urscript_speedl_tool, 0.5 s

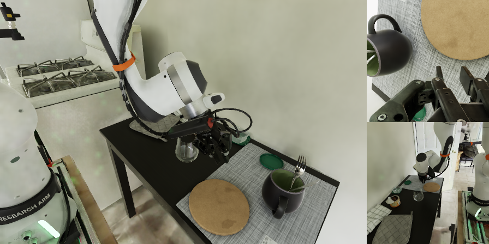R 126 405 421, 48 83 -27, -73 55 41, 30. Camera 518, 0 53 85, 100 -1 0

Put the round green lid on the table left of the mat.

speedl(in_tool([-0.119, -0.063, 0.059, -0.40, 0.02, 0.04]), a=5)
rq_move(168)
